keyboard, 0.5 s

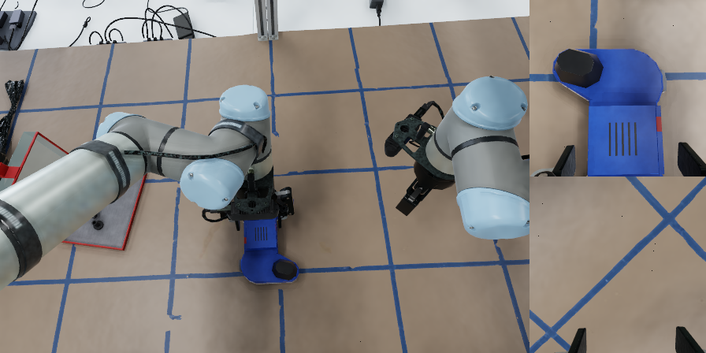R 262 701 272, 0 100 0, 68 0 73, 74. L -55 746 225, 1 94 -34, -100 0 -4, 84. Camera 823, -5 91 42, 100 6 0

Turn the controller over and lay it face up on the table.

R> x1 L> f16 s3 z3
